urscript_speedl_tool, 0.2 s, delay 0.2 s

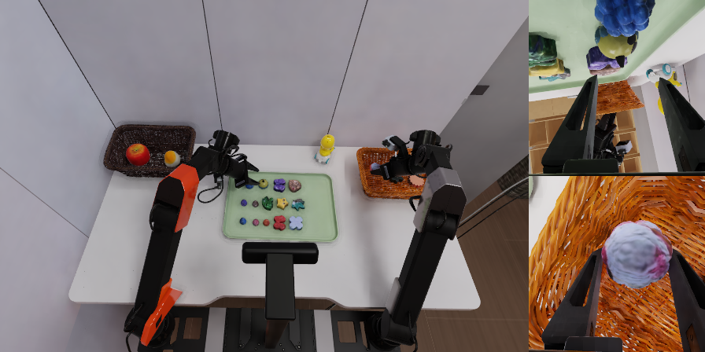R 405 817 588, -37 81 45, 87 13 47, 45. L -14 836 568, 69 70 18, -12 -14 98, 45. Camera 900, 1 83 56, 100 -2 0

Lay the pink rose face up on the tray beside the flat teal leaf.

speedl(in_tool([0.027, -0.072, -0.026, 0.19, 0.36, 0.05]), a=5) # right
rq_move(255) # right
speedl(in_tool([-0.103, -0.015, 0.042, -0.11, -0.31, 0.26]), a=5) # left
rq_move(82) # left
